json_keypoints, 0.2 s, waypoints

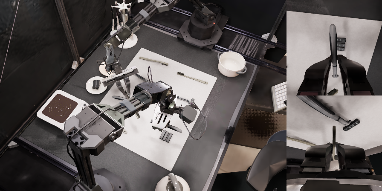R 105 76 65, -56 33 -76, -62 -77 12, 3. L -83 122 78, -7 -1 -100, -10 100 0, 9. Camera -244 589 989, 27 -49 -83, -88 -48 0
{"right": {"points": [171.6, 36.1, 156.4, 112.0, 85.0, 63.7, 97.5, 67.0, 66.4]}, "left": {"points": [-74.2, 123.1, 197.7, -84.3, 136.3, 78.0, -81.5, 107.5, 78.1]}}

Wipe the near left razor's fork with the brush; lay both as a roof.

{"right": {"points": [189.1, 8.7, 172.3, 134.4, 56.7, 76.4, 122.7, 40.5, 77.0]}, "left": {"points": [-74.9, 121.0, 199.2, -81.0, 129.2, 79.2, -85.9, 109.8, 79.8]}}
